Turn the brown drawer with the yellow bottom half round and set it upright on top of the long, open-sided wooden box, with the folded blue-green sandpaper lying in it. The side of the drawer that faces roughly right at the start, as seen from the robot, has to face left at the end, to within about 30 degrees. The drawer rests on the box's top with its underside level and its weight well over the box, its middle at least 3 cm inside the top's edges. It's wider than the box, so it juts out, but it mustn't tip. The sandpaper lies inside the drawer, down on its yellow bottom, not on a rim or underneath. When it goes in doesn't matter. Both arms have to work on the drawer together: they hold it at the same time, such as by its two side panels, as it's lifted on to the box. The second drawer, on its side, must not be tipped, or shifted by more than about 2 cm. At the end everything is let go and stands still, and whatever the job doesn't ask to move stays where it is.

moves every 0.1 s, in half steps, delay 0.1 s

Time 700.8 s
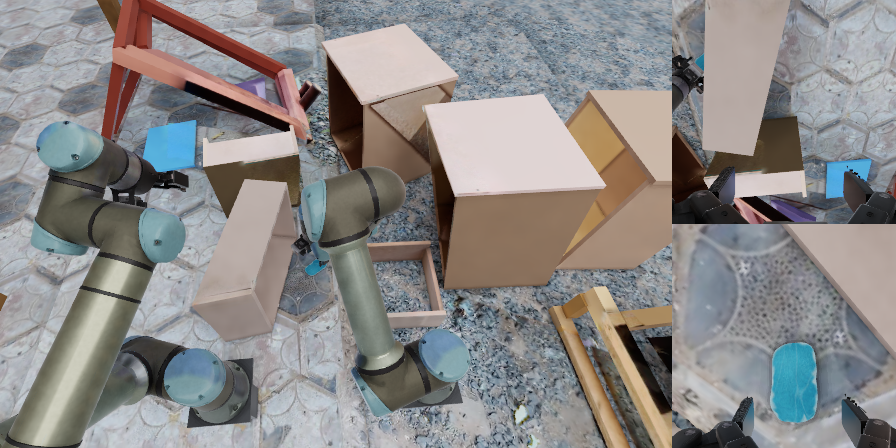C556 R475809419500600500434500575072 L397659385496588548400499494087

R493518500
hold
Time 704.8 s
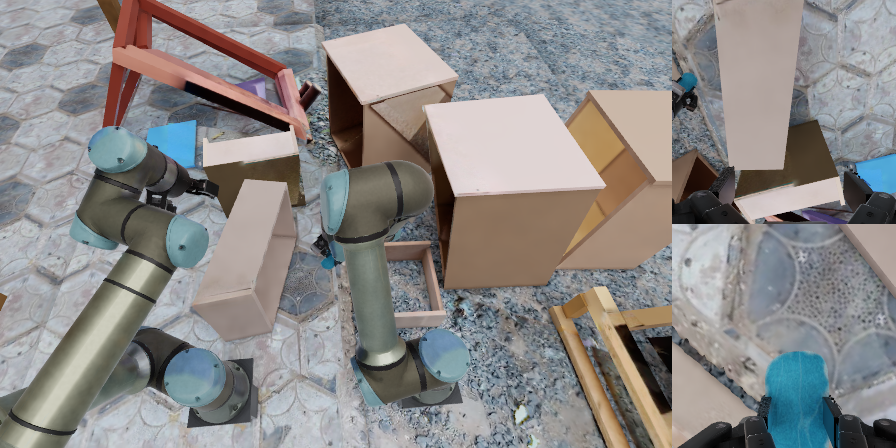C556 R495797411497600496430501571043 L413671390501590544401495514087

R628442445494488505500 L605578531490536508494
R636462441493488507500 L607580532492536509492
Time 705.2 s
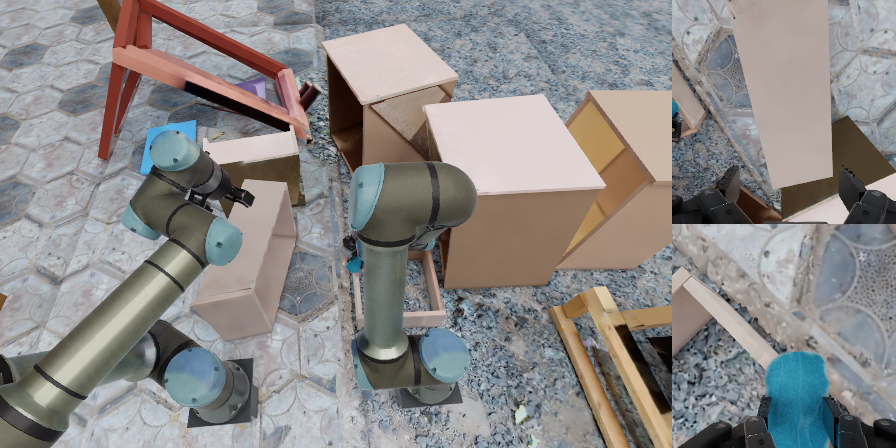C556 R519787401494599492425501566043 L432685396505593537407491536081

R640494439494490505500 L605580531489536509500
R635518442494488505500 L607578532490536508495
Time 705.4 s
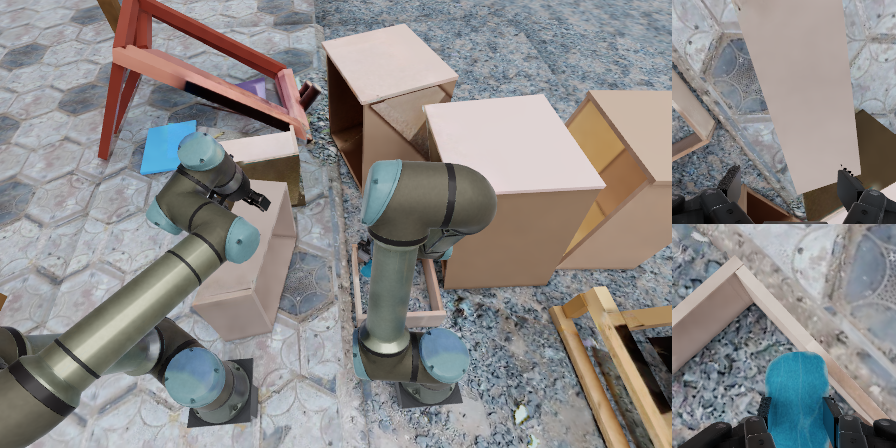C556 R531786395492599489422501563043 L441692399507594533412490546080

R628536445494488505500 L607576532492536509495
R593574460495490504500 L607578532490536508494
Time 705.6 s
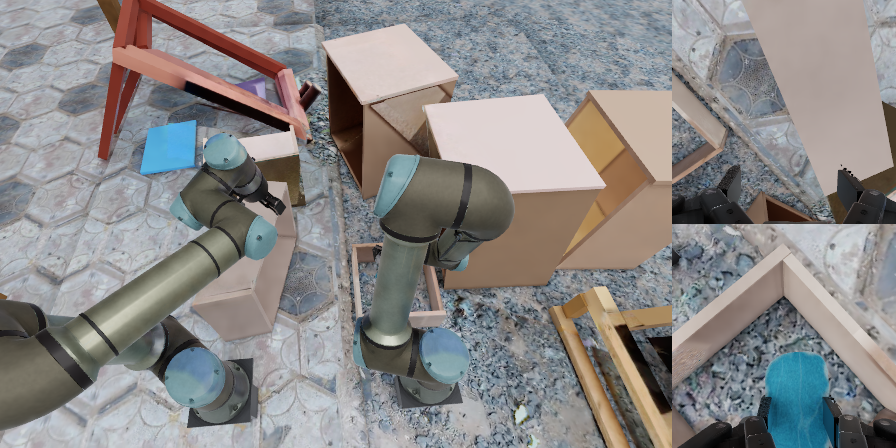C556 R543787390491599487420500560043 L451699402508595530418489556077

R562596470 L607576532490536508500
R525616485 L607576532490536508500
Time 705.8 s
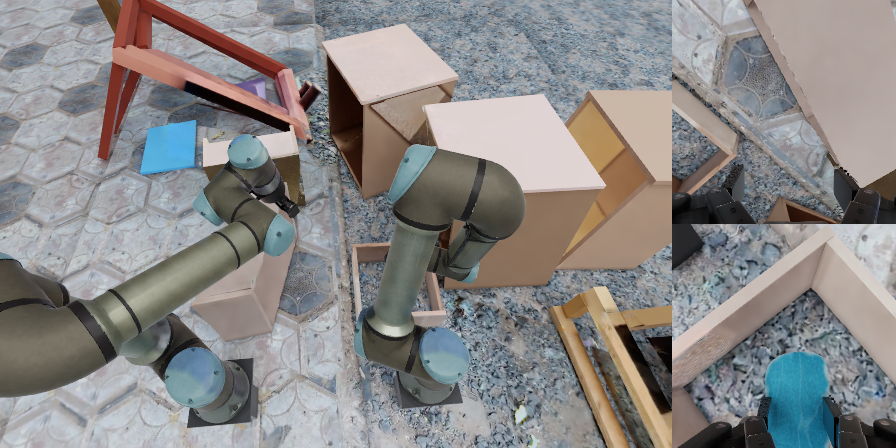C556 R552794387490599486418500558043 L460707405508596526425489565074

R511618491 L607576532492536509500
R502618497 L605578531492536509495
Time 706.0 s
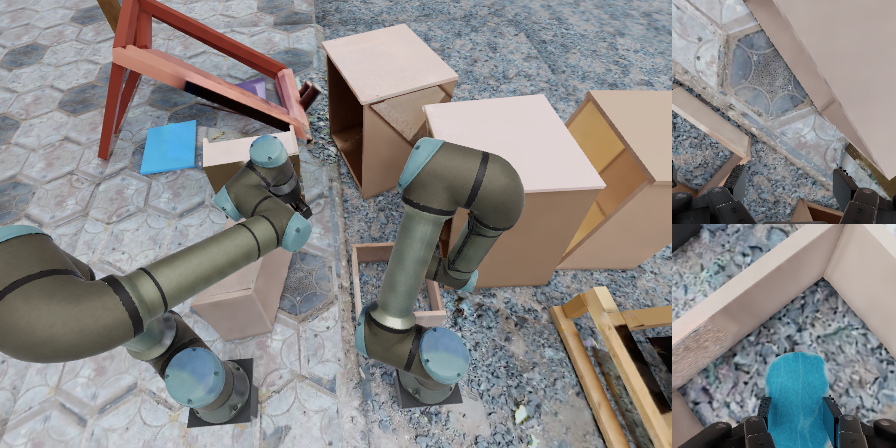C556 R554804386490598486418500558043 L470713408508597522433489574073

R501614498 L605578531490536508495
R499590497 L600574531490534508494
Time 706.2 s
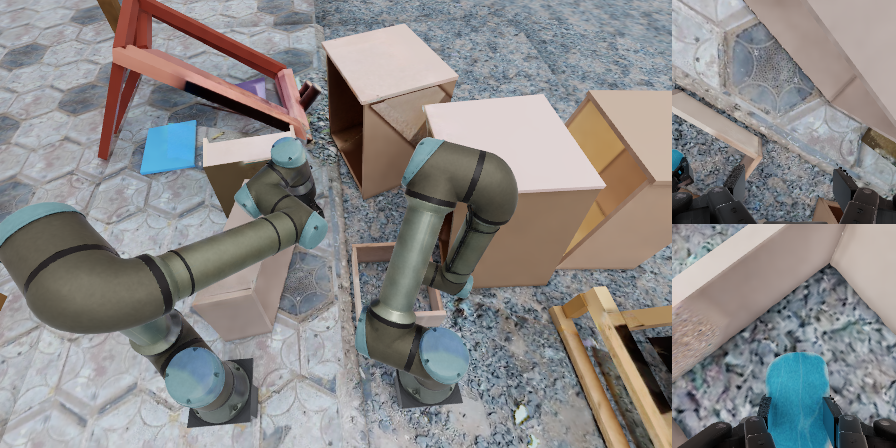C556 R554815386490598486418500558043 L479720411508598518442490581071

R499566497 L594568529491530506500
R499544497 L573552521494524505500
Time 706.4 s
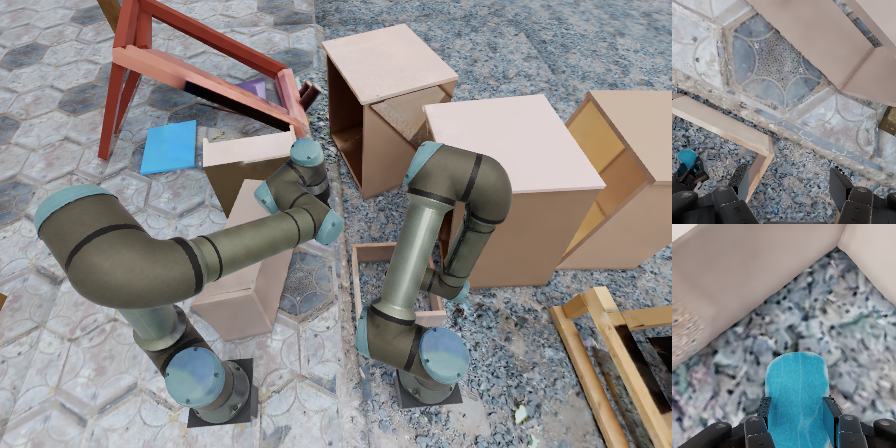C556 R554822386490598486418500558043 L488727413507599514452491587068

R501540498 L555538516495518504500
R501524498 L526518508498510503500
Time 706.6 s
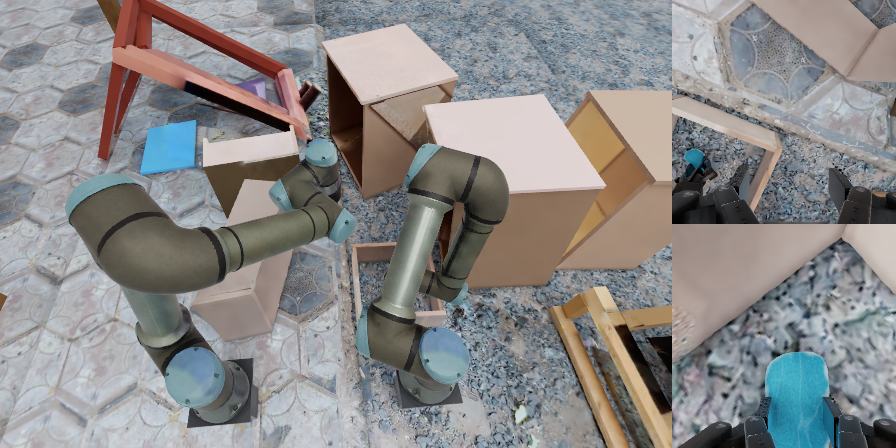C556 R554826385490598486418500558043 L494732415507599512458492590067

R499512497 L512508504
hold
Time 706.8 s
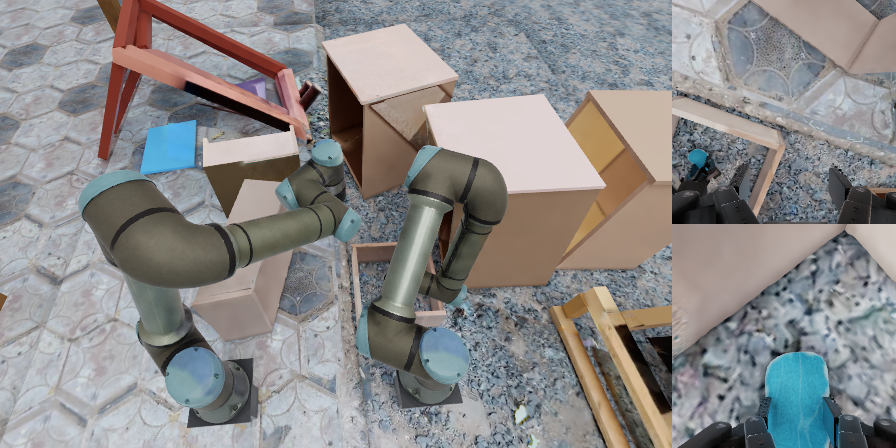C556 R554828385490598486418500558043 L497733416506599511461493592067

hold
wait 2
R498500499500500500516 L517516504499504502500
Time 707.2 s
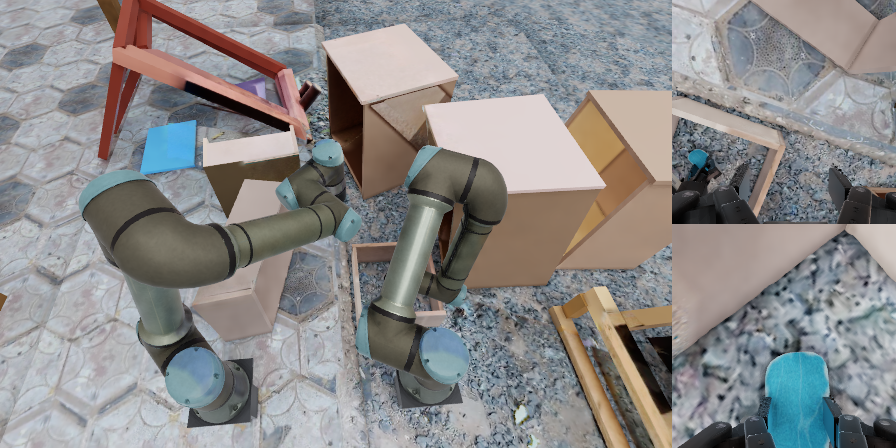C556 R554828385490598486418500558043 L497733416506599511461492592067

R500498500500500500516 L532532510496510502500
R500476500499510502516 L562560519495518504500
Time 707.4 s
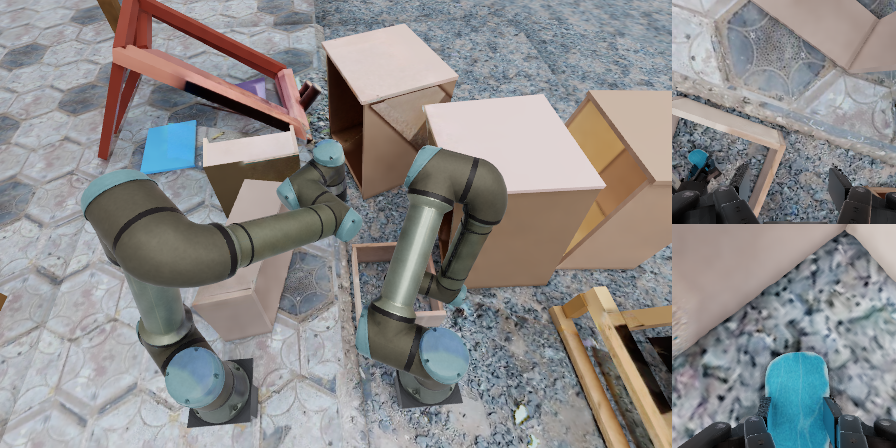C556 R554828385490598485418500558050 L498735417506599510462493592067

R501454498498520503500 L581576524492524504500
R501422491498536506500 L596594527493528507495
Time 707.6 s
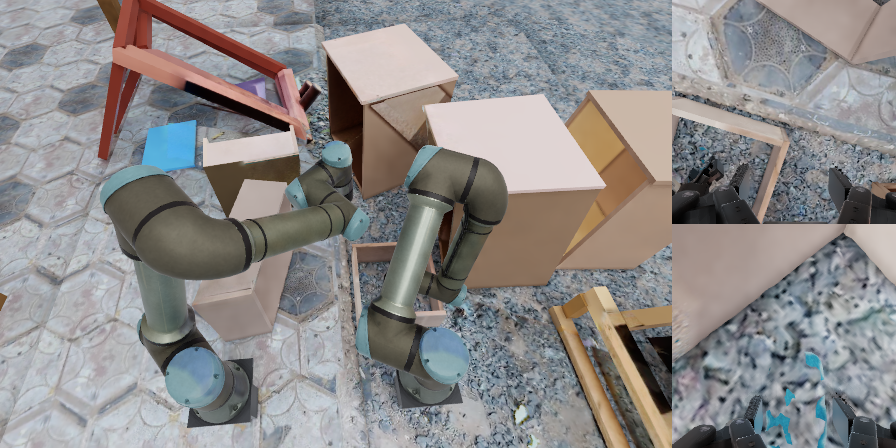C556 R554826385489598485420500560059 L504740418505600508468494594067

R504410483497542508500 L597598528491530506495
R505388472496552509500 L593604528493532507494
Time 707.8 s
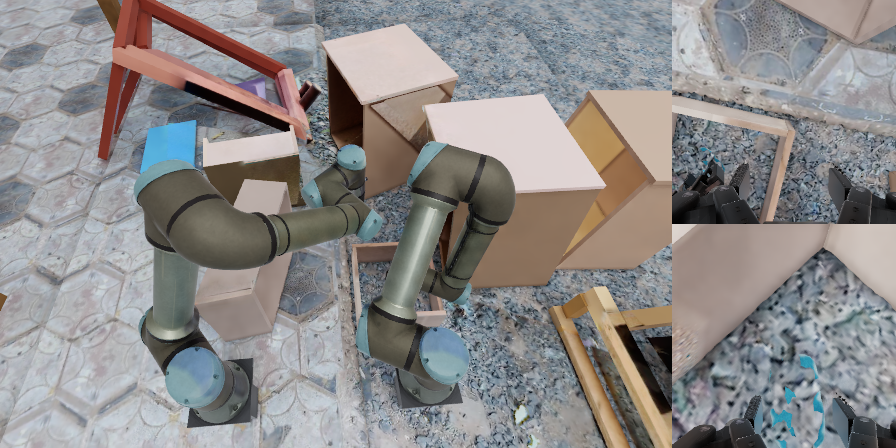C556 R554820384485598486427499569059 L513749421504600505476496597065

R507376466496556509500 L588606527491532506500
R509376448495564511500 L575602522494524505500
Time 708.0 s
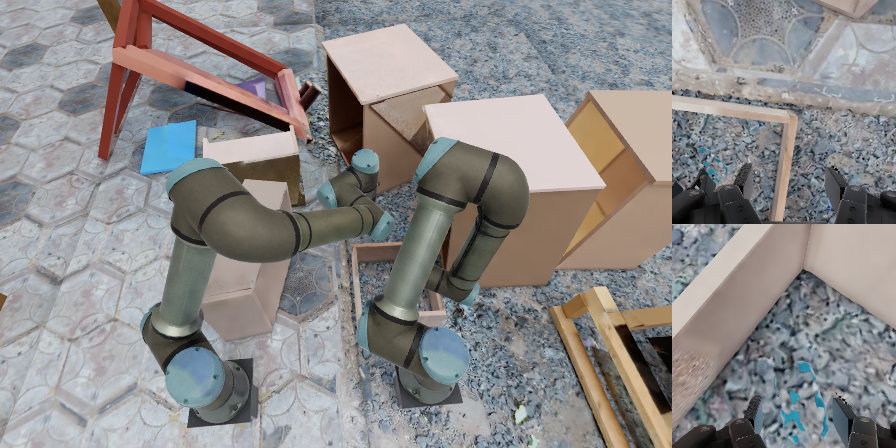C556 R555810381480597487439498579059 L521758424502600503486498599062

R513388439495566511500 L565594518495514504500
R517426419494566513500 L555590516
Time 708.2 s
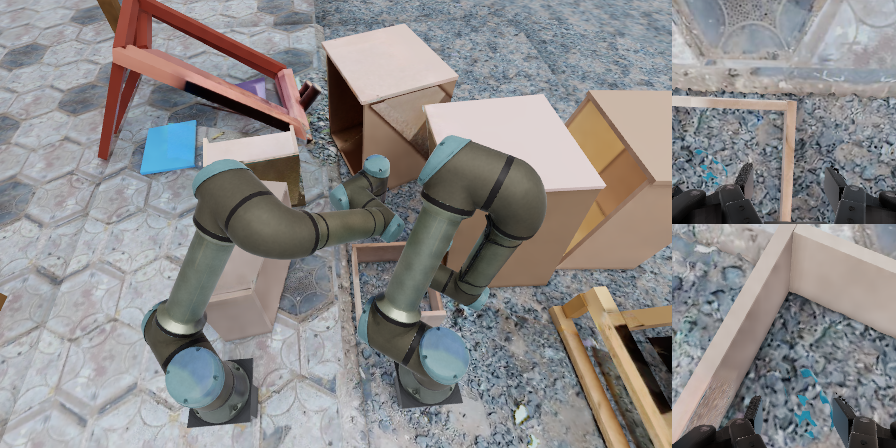C556 R555798376475596490457498590059 L528767426500600500494500600061

R518454410495562511500 L552588516
R515488418494546508500 L546590515
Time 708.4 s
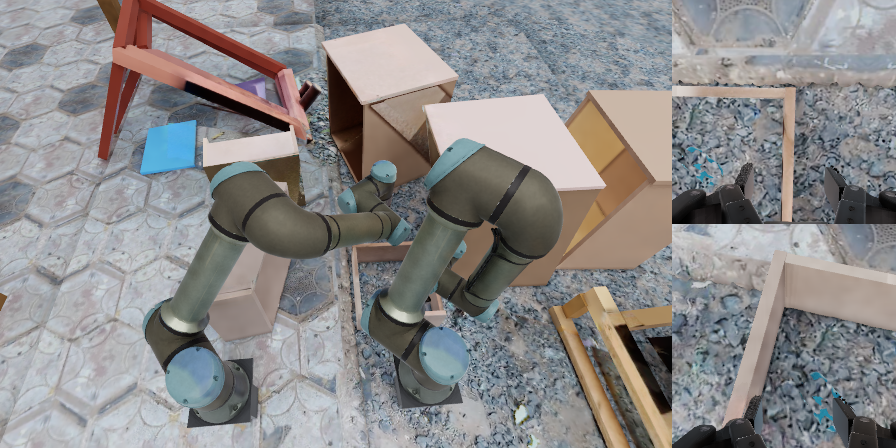C556 R557792369469595494476499597059 L533775427500600500495500600061

R513498439497534505500 L544590514
R507504468499516502500 L534576511
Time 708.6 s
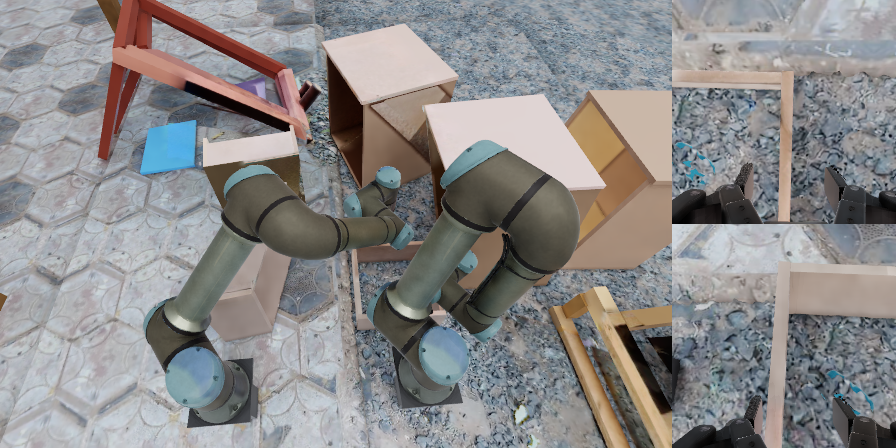C556 R558791362466594497490500600059 L537783429500600500495500600061

R503502485500508500500 L528562509
L514532505
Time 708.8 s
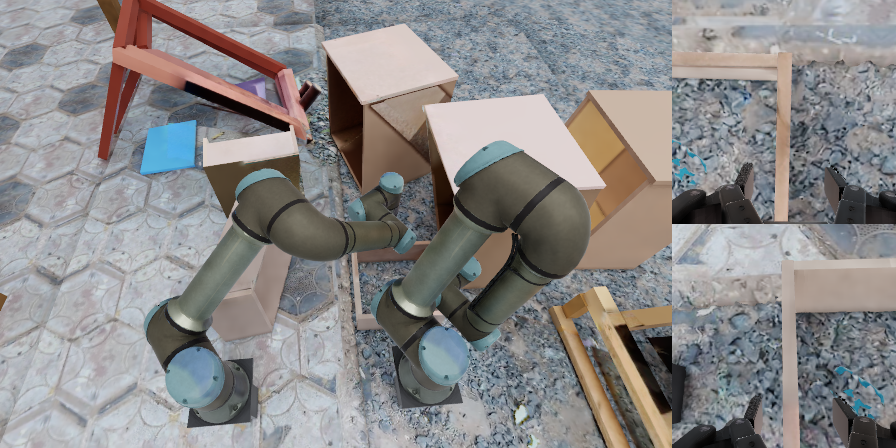C556 R559791359466594498496500600059 L540790430500600500495500600061

L506514502
hold
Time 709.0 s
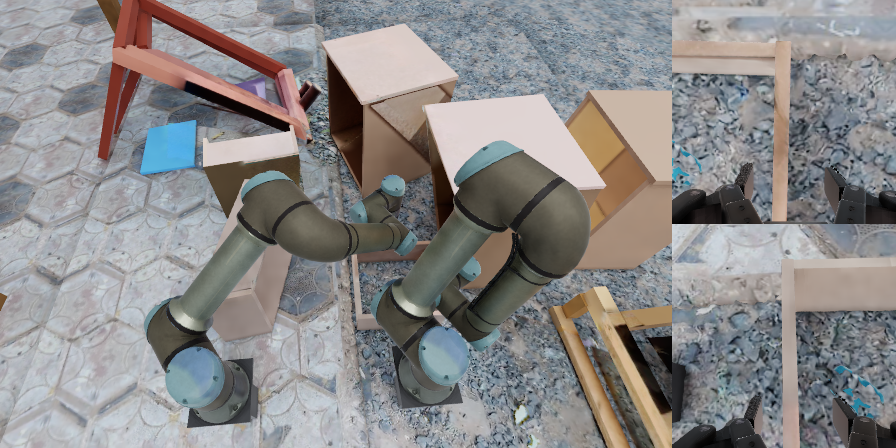C556 R559791359466594498495500600059 L541793430500600500495500600061

hold
R498522496500500500495 L500522493500500500495
R497544491500500500495 L501544488500500500495
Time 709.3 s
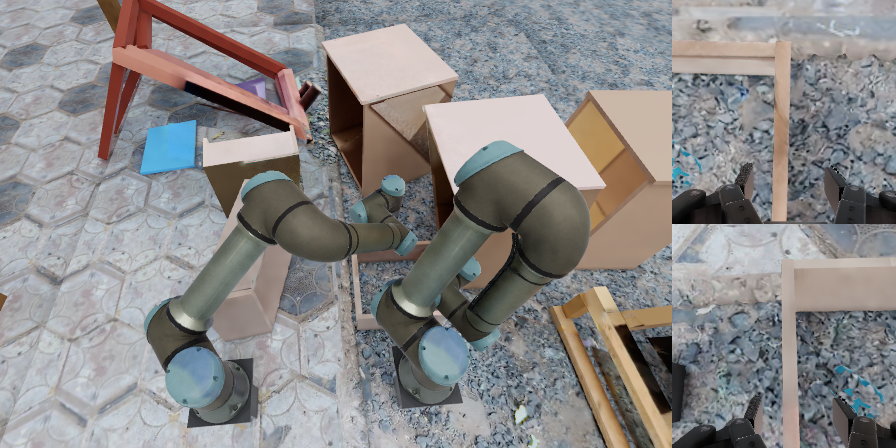C556 R559791359466594499495500600059 L541793430500600500495500600061

R497568491499500502485 L499570487500500500485
R499574494499500502490 L499578494500500500489
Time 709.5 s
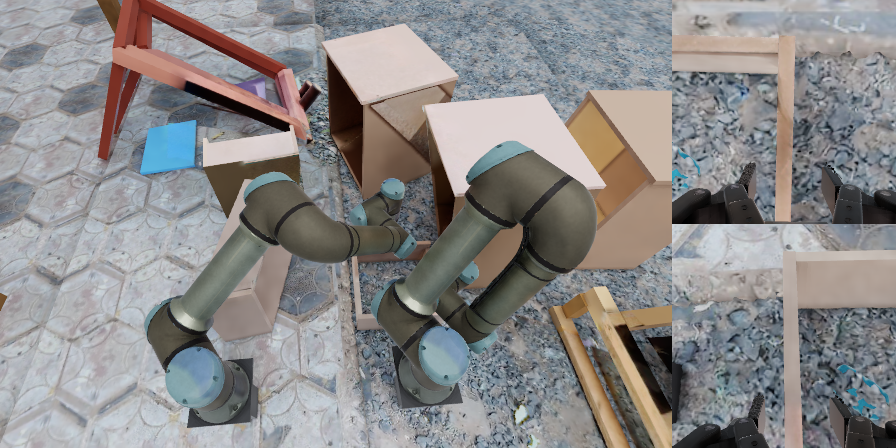C556 R559796358466594498496500600055 L541797429500600500495500600056

R500570500500500500479 L498574496500500500478
R500562500500500500488 L500564500500500500488
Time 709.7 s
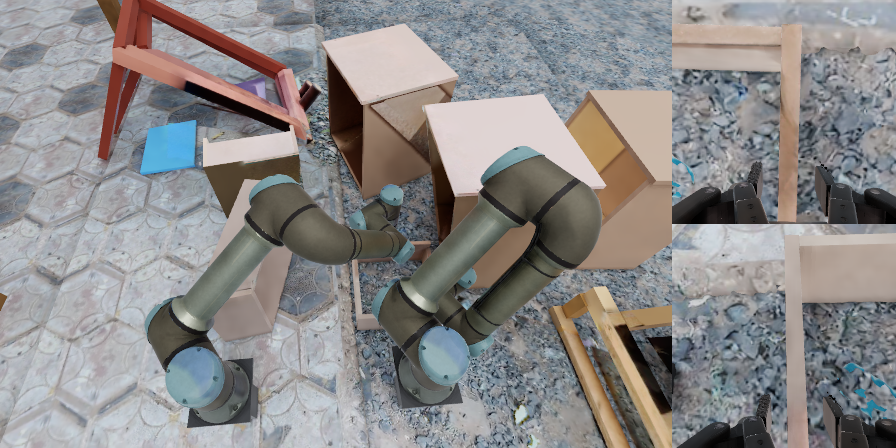C556 R558803358466594498496500600045 L541805429500600500495500600046

R502534501500500500489 L500536500500500500489
R502516501 L500516500
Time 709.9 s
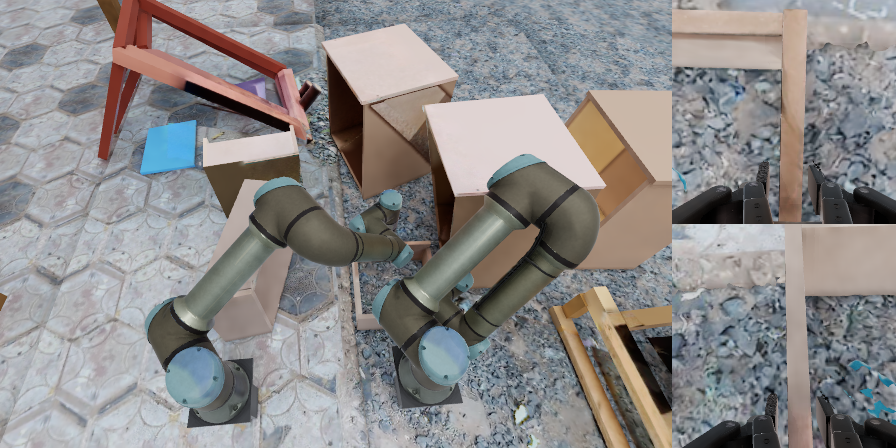C556 R558808358466594498496500600034 L541810428500600500495500600034

hold
hold
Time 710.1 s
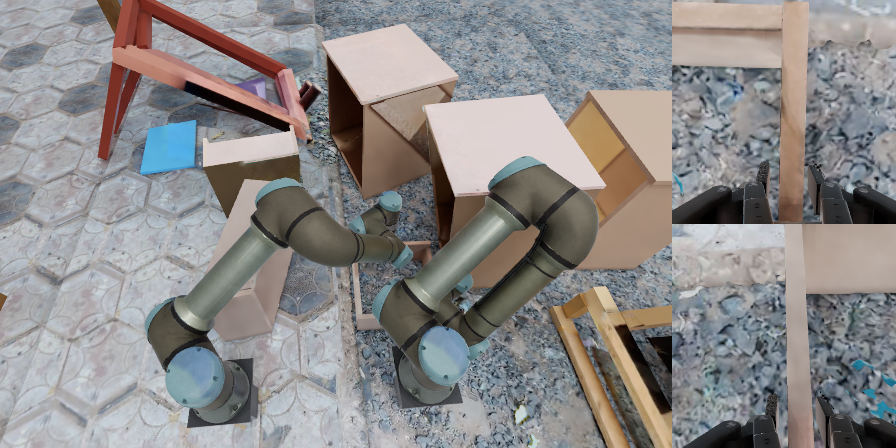C556 R558809358466594498496500600033 L541811428500600500495500600034

hold
R500500500 L500500500500500500466
R500498500 L500498500500500500466
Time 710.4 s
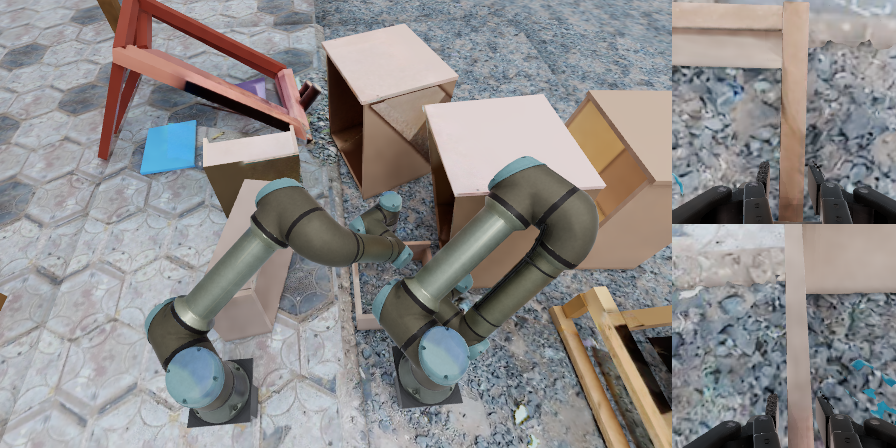C556 R558809358466594498496500600033 L541811428500600500495500600034

L500498500500500500466
L500498500500500500481
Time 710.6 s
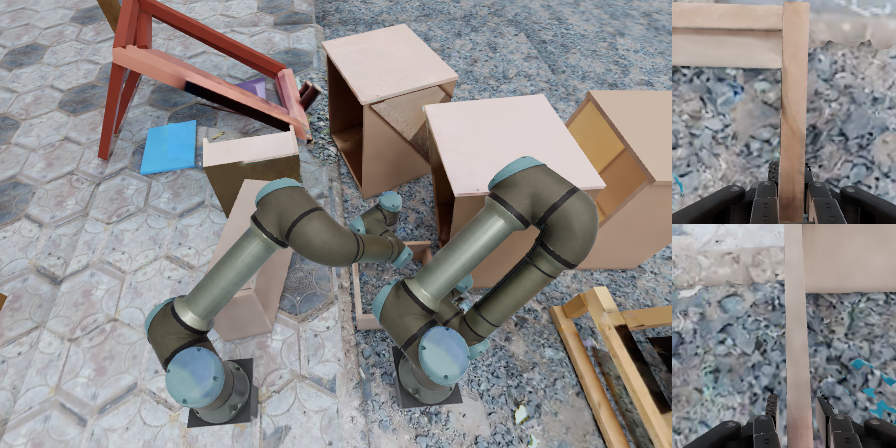C556 R559809358466594498496500600033 L541811428500600500495500600018

L501498503500500500484
L502498501500500500484
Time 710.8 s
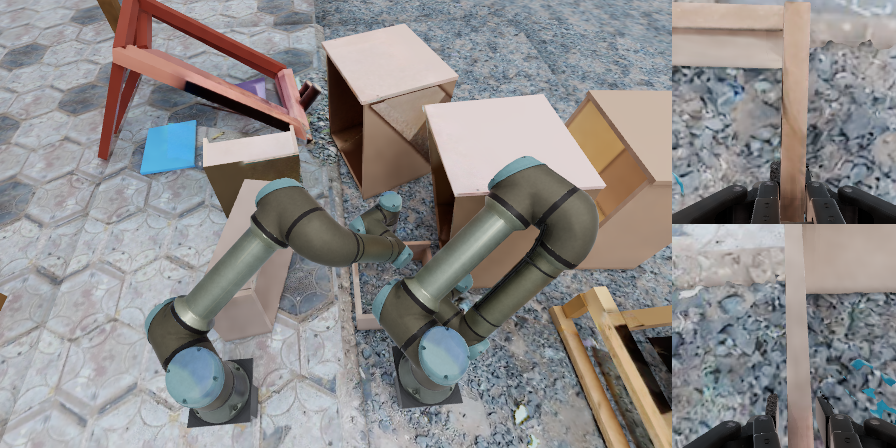C556 R558809358466594498496500600033 L541811428500600500495500600016

R500500500500500500466 L500498500500500500484
R500498500500500500466 L502498501
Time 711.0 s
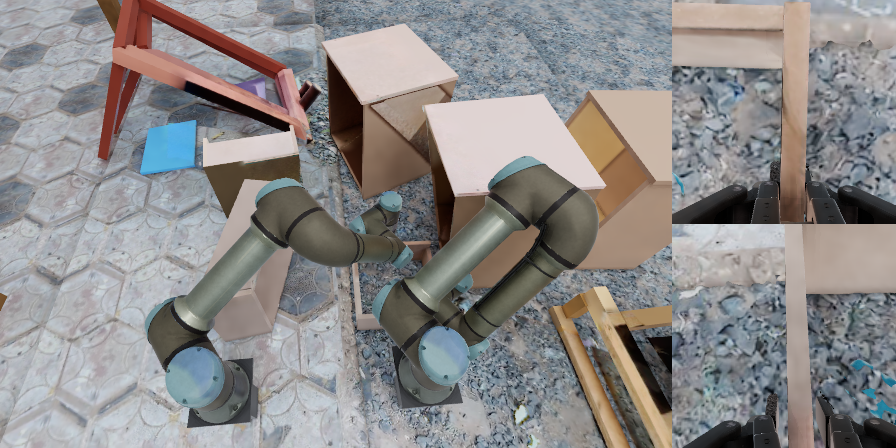C556 R558808358466594498496500600033 L541811428499600500495500600016

R502498501500500500467
R502500501500500500483
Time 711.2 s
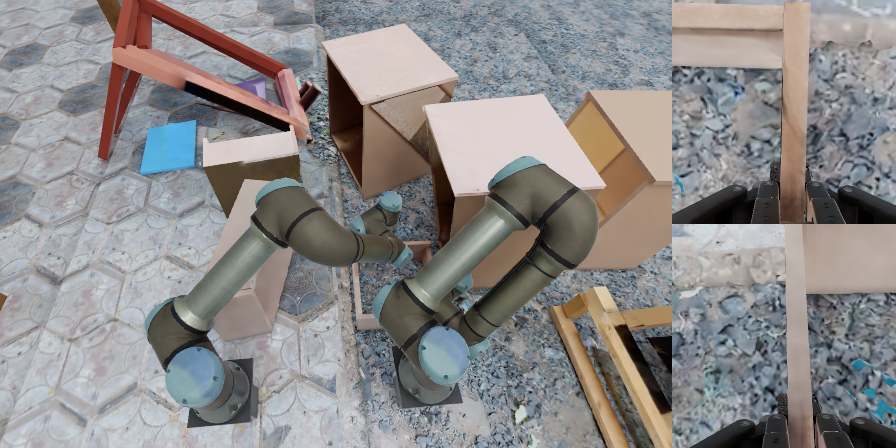C556 R558808358466594498496500600017 L541811428500600500495500600016

R500500500500500500483
R500502500500500500482
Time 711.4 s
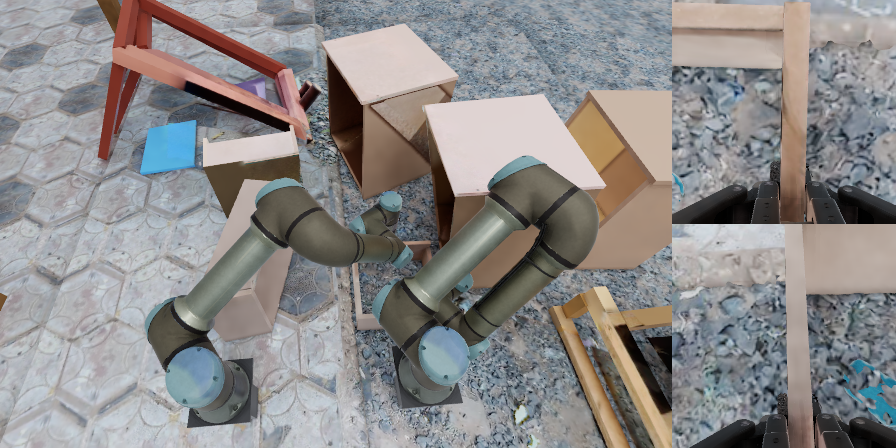C556 R558808358466594498496501600017 L541811428500600500495500600016

hold
hold
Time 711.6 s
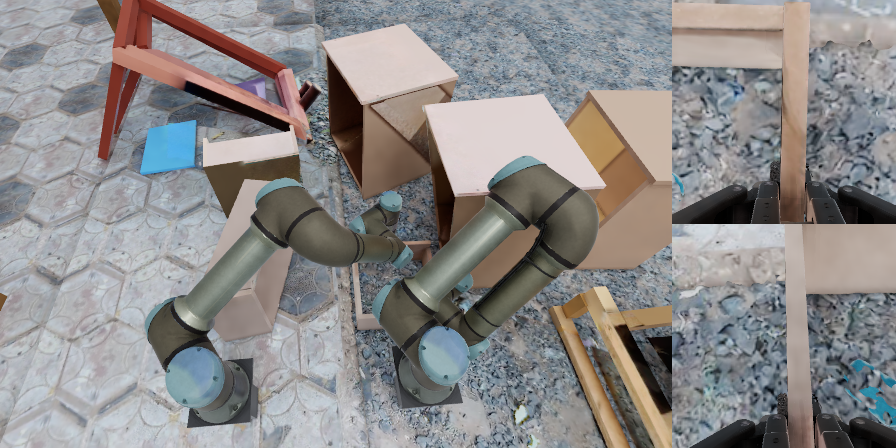C556 R559808358466594498496500600017 L541811428500600500495500600016

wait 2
R497486501 L497486501
R496470499 L496472499
R491444499 L490444500
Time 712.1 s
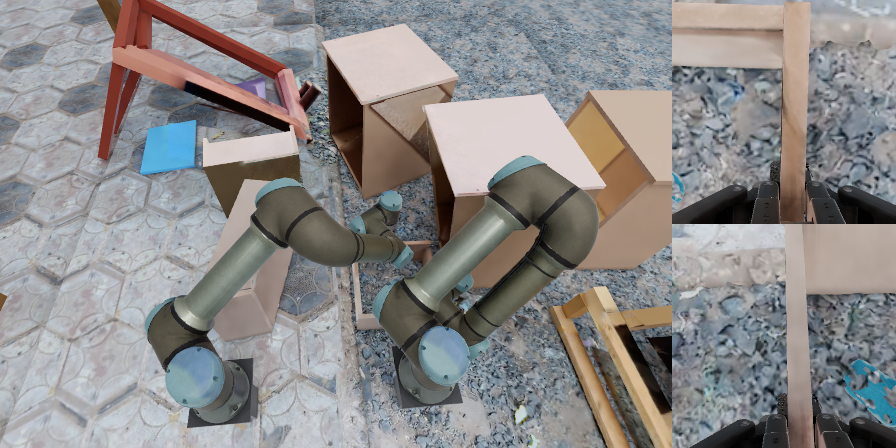C556 R558807358466594498496501600017 L541809428500600500495500600016

R487428498 L485430497
R483420500501498498490 L477422498500498500490
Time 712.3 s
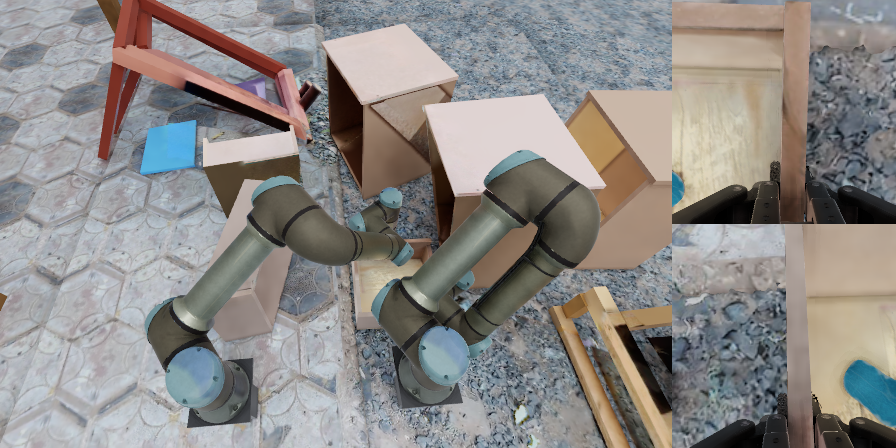C556 R558804358465594498496501600017 L541806428500600500495500600016

R483422500501496498490 L471424497
R482428502503492499490 L462430495500492500490
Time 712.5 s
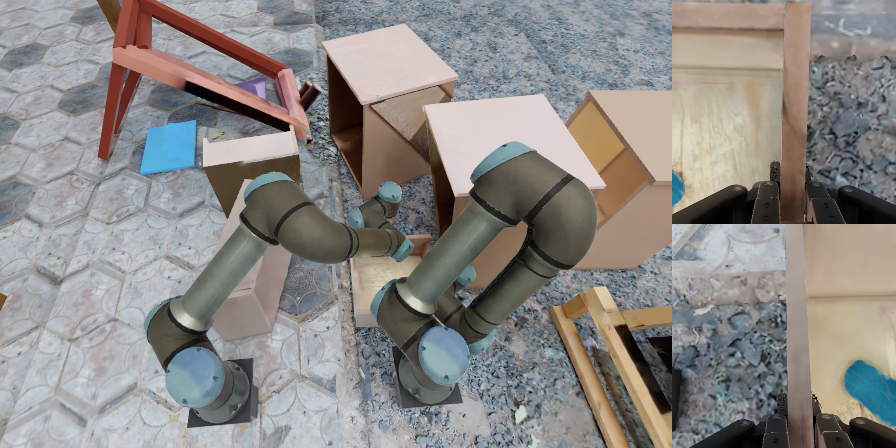C556 R556795357466594498495501600017 L539797428500600500495500600016

R482430502502490501490 L457432495500490500490
R483432503500488500490 L451436493500486500490
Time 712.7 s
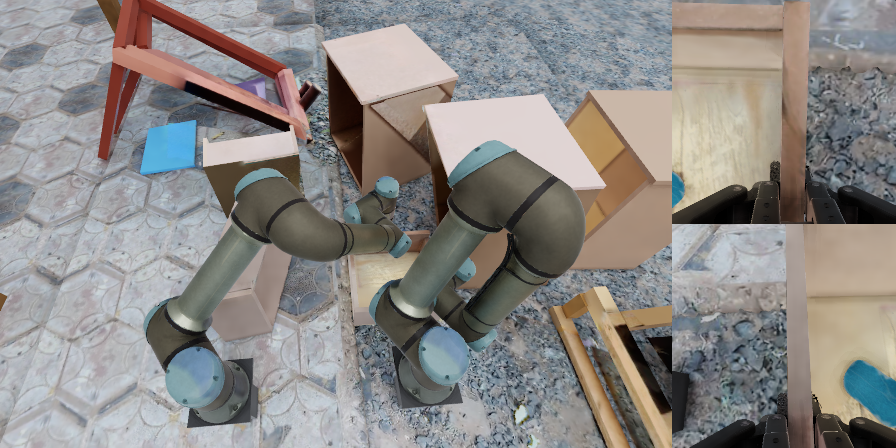C556 R554789357466594497493500600017 L535791428500600500493500600016

R485432504500486500490 L449434494500488500490
R488430506501484498490 L444430490500484500490
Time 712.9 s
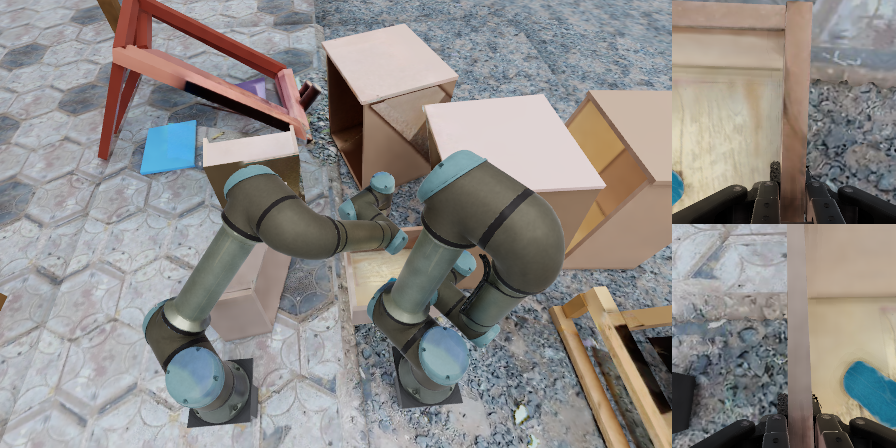C556 R552782358465594496489500599017 L531785427500600500489500599016

R490426508501482498490 L439428490499482502490
R489416512501478498490 L431420487499476502490
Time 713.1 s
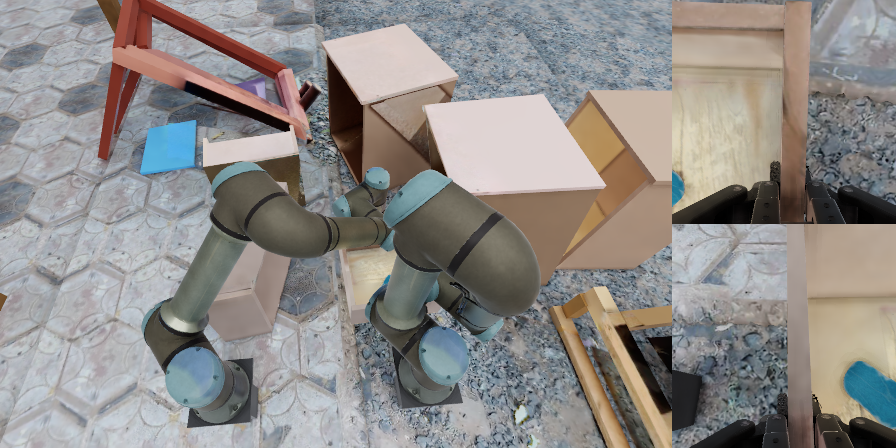C556 R551776358465594494484500599017 L526778427500600500484500599016

R488410514501474498490 L424414484499474502490
R489398519501468498490 L411400477500468500490
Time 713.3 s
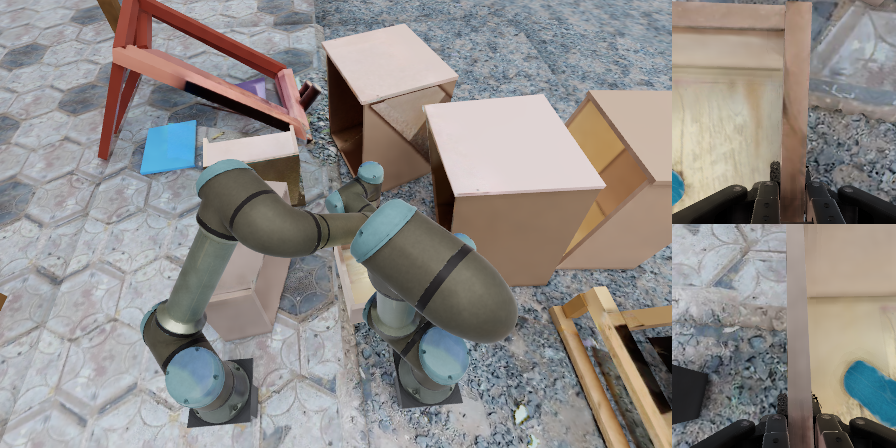C556 R550769359466594492477500597017 L520771425500600500477500597016

R490388522501462498490 L404390470500464500490
R492382529500458500490 L399386464500458500490
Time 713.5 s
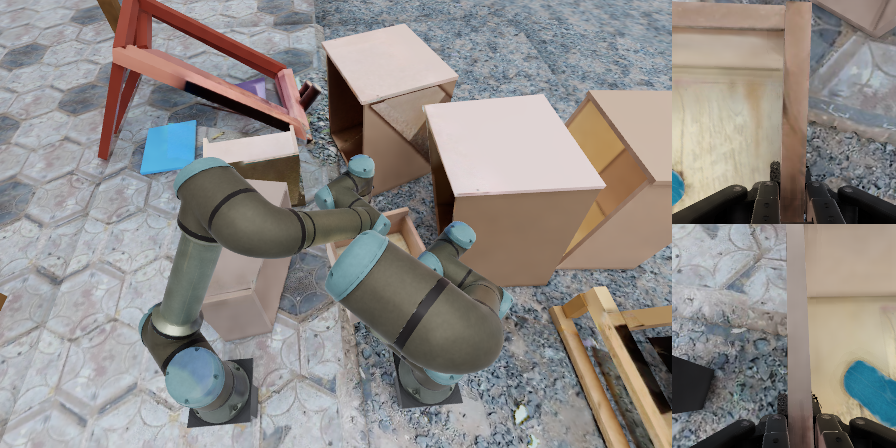C556 R549760360467594488467500594017 L512761424500600500467500594016

R490382532500456500490 L399386459500456500490
R490384539502454501490 L400388455500452500490
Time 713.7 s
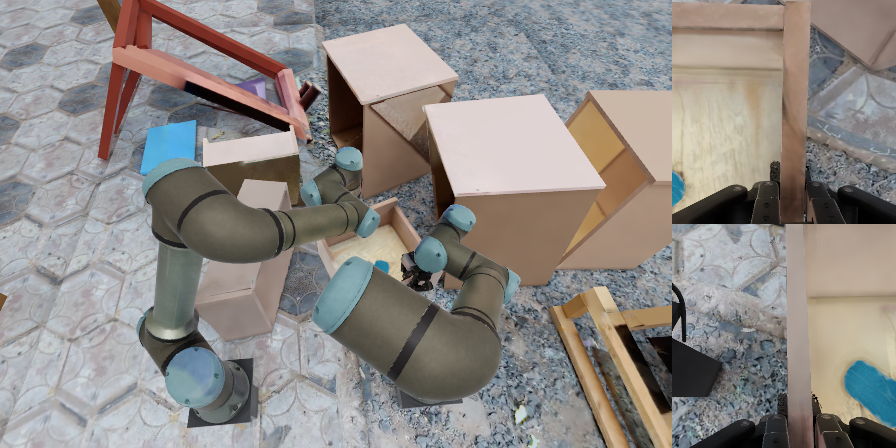C556 R548752362469594485458500591017 L506753421500600500458500591016

R489384544503452499490 L402388449500452500490
R488386550503448499490 L406390442500448500490
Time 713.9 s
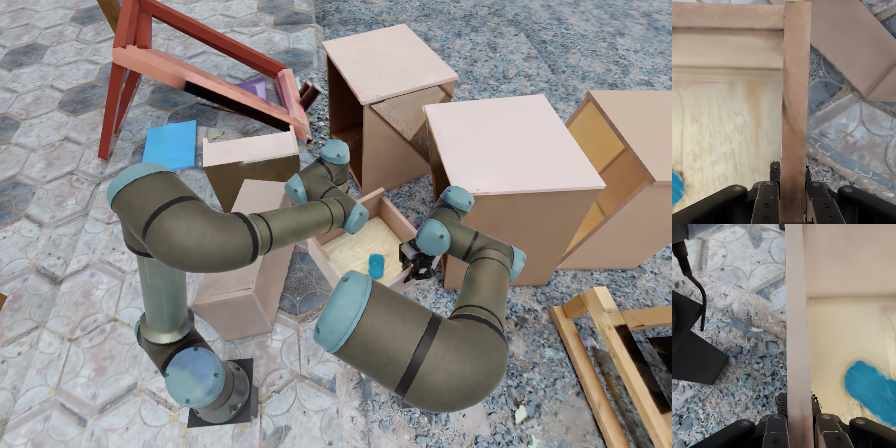C556 R547739366472594480442500582017 L494740417500600500442500581016

R485386553501446498490 L407390438498448499490
R477392557500446500490 L410396433498446499490
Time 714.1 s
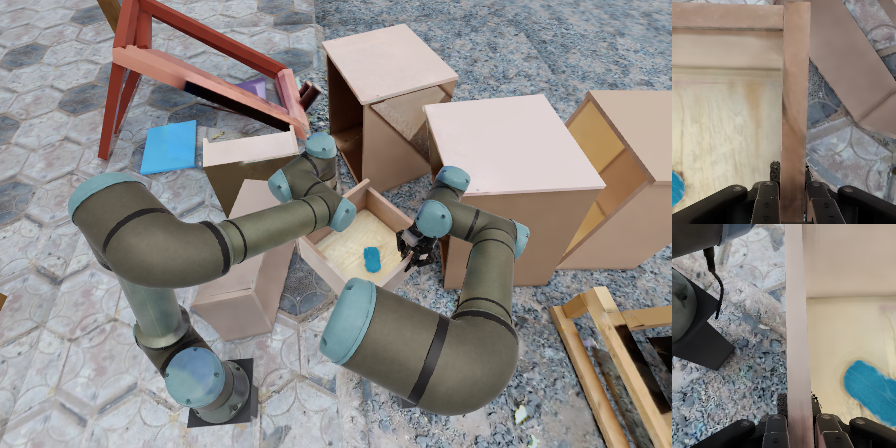C556 R546728370476594476430500571017 L486730412500600501429499571016

R471398560500444500490 L412402430498446499490
R460412562500444500490 L414416424499444502490
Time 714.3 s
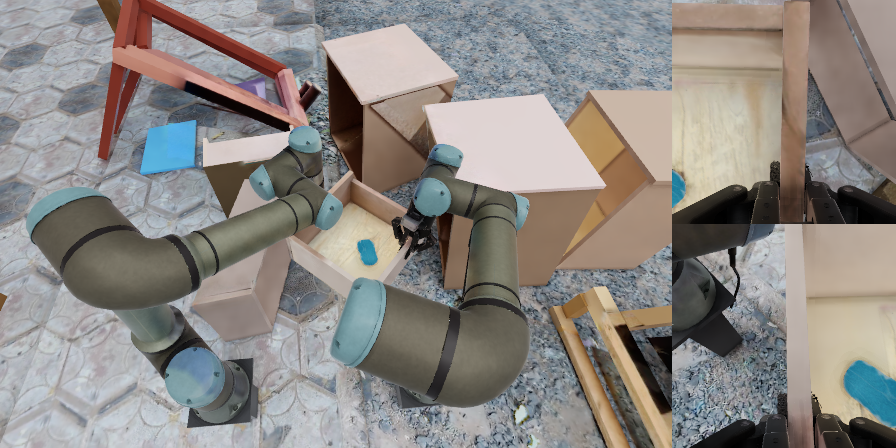C556 R544719375480594472419500558017 L477720406500600500418500558016

R451420564502444501490 L416426420499444502490
R438436562502444501490 L420440418500444500490
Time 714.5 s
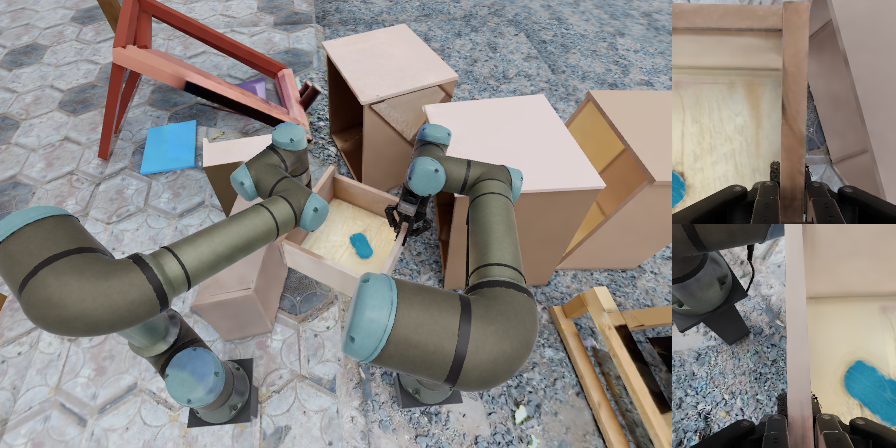C556 R541711381486594468410501543017 L470712399500600500410500543016

R430442563502444501490 L423446418500444500490
R419454561500444500490 L426458417498444499490
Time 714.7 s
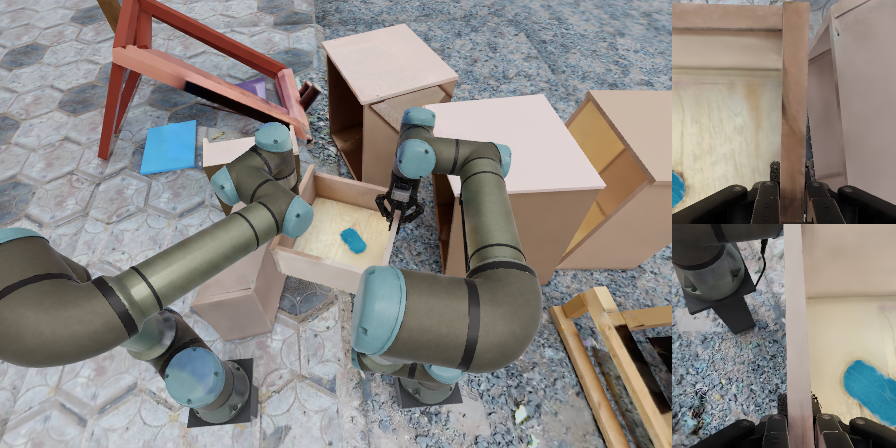C556 R535705386491594467403500526017 L462707392500600500403499526016

R412460561500444500490 L429464417498444499490
R400472557500444500490 L432476416498444499490
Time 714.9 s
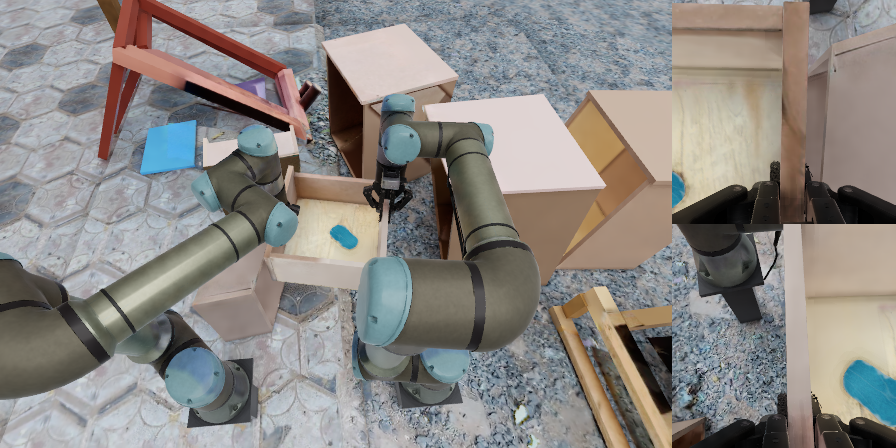C556 R528701392497594466400500509017 L455702384500600500400500508016

R394478555502444501490 L436480417500444500490
R384486551500444500490 L439490419500444500490
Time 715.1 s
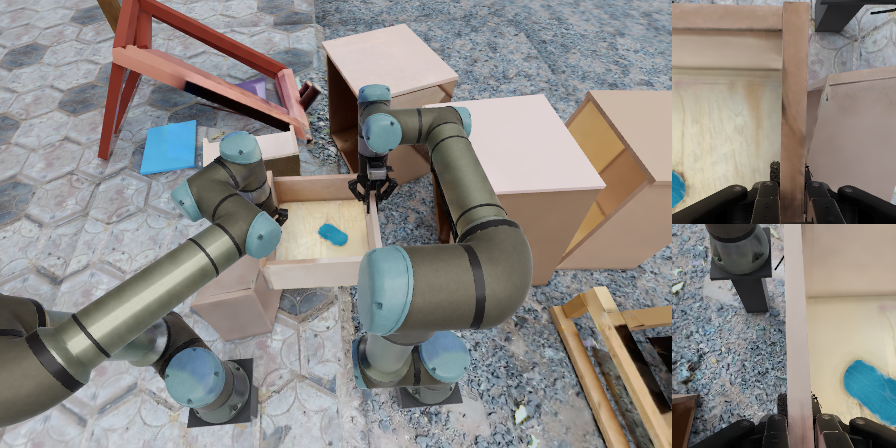C556 R519698397503594466400500491017 L449700377500600500400500491016

R378492550499444502490 L443496421500446500490
R369496545500444500490 L446502426500446500490
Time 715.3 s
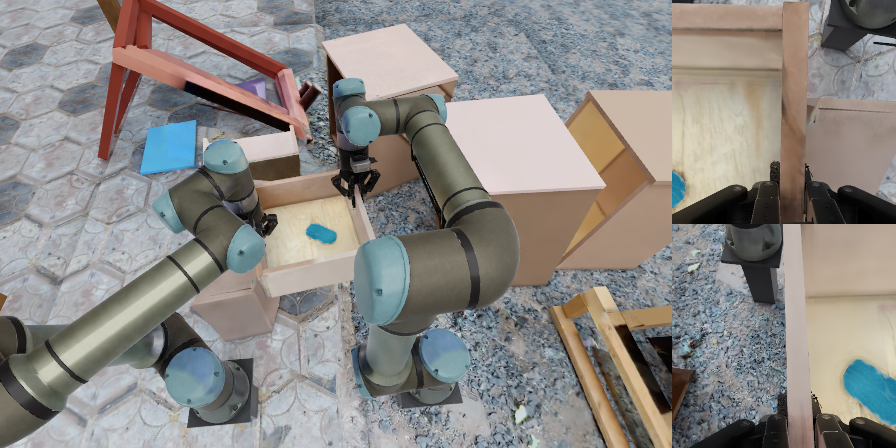C556 R509697402509594467403500474017 L443699369500600500404500473016

R366498543499444502490 L452502428500446500490
R359498539502444501490 L458502434500444500490
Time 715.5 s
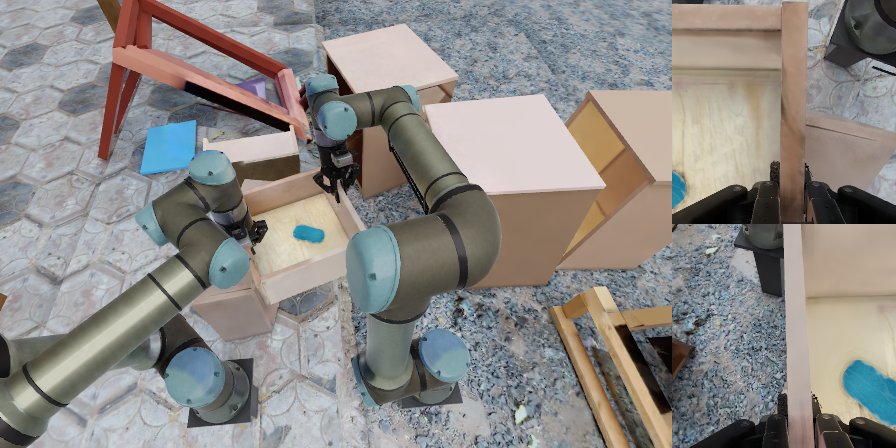C556 R497697406515594469410500457017 L438699362500600500410500457016

R357500535500444500490 L463502438500444500490
R353500530500444500490 L468502444500444500490
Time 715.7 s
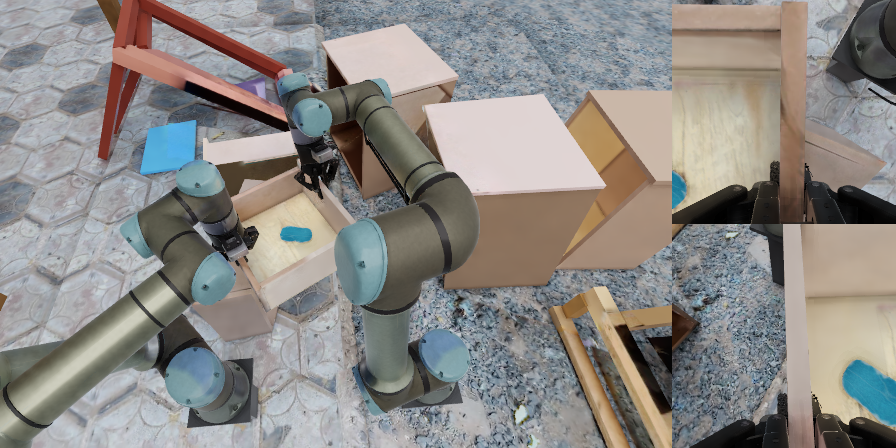C556 R485697410520594472418500442017 L434699356500600500419500442016

R351500526500444500490 L473502447500444500490
R348500519499444502490 L477502455500444500490
